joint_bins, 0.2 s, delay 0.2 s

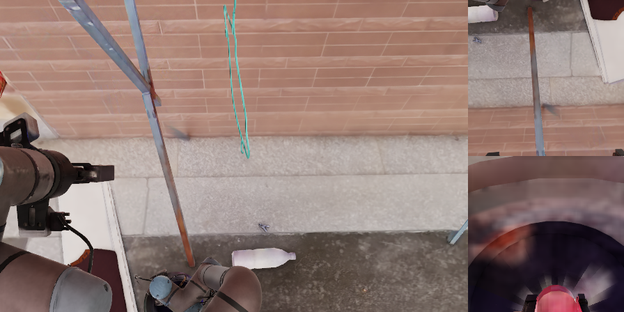R joints 146 15 50 -155 -91 212, 270 326 54, 0 -1 -100, 41 -91 1, 32. L joints 73 -126 112 -103 -83 -15, 376 361 1038, 48 -1 -88, 1 100 -1, 88. Camera 82 73 1631, 49 0 -87, 1 -100 0

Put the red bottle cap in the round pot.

128 128 128 126 129 128 161 128 128 128 128 128 128 255
